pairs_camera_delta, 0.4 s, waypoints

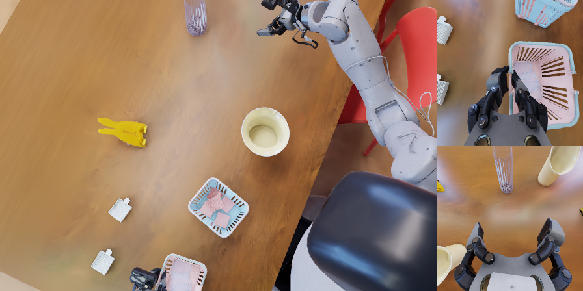R 141 -389 1244, -71 -23 67, 44 -88 17, 121. L -170 386 1247, 32 -56 76, 94 29 -18, 4. Camera 1368, 0 -19 -98

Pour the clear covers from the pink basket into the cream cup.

R: position x=+0 y=+0 z=+0 | L: position x=+1 y=-4 z=-11 grip=-4
